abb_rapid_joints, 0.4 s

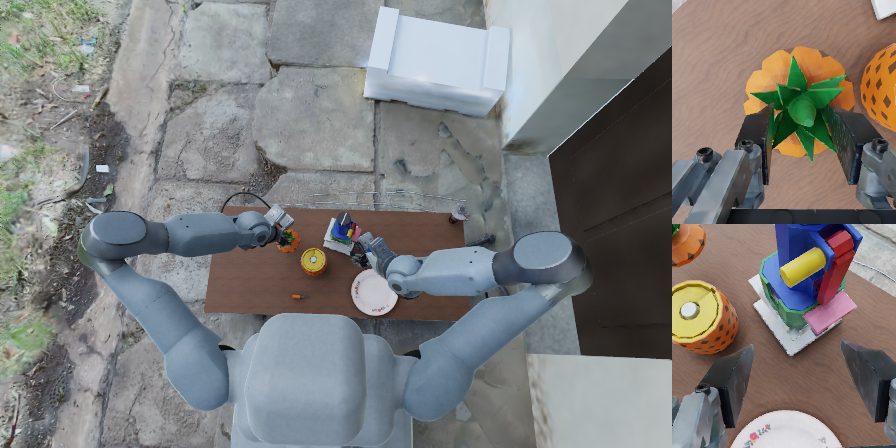R joints 59 48 -128 133 109 2 28, 376 -98 352, 44 37 -82, 63 -77 0, 59. L joints -46 -48 114 -110 -114 28 -18, 425 158 273, 19 -17 -97, -64 -77 1, 33. Camera 70 -38 1529, 31 1 -95, 3 -100 0
T_ROB_R: MoveAbsJ [59.2,47.8,-127.7,133.3,109.1,2.2,27.9], vmax, fine, tool0;
T_ROB_R: g_MoveTo 58.9;
T_ROB_L: MoveAbsJ [-46.0,-47.8,114.4,-110.5,-114.1,27.5,-18.2], vmax, fine, tool0;
T_ROB_L: g_MoveTo 33.2;

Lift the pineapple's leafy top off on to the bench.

T_ROB_R: g_MoveTo 60.2;
T_ROB_L: MoveAbsJ [-43.7,-49.6,118.1,-105.2,-111.5,23.9,-13.8], vmax, fine, tool0;
T_ROB_L: g_MoveTo 11.8;
